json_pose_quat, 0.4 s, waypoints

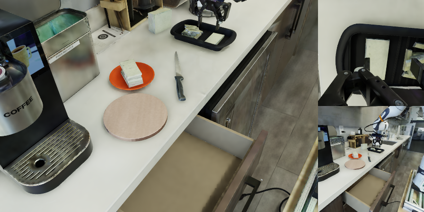R 579 -283 275, 3 0 -100, 99 12 3, 66. Camera 108 590 790, 47 -56 -68, -79 -61 -5
{"arm": {"position": [0.579, -0.283, 0.275], "rotation": [0.011, 0.662, 0.749, 0.008], "gripper": 0.066}}

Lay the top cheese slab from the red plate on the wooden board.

{"arm": {"position": [0.619, -0.122, 0.311], "rotation": [-0.002, 0.478, 0.879, -0.002]}}
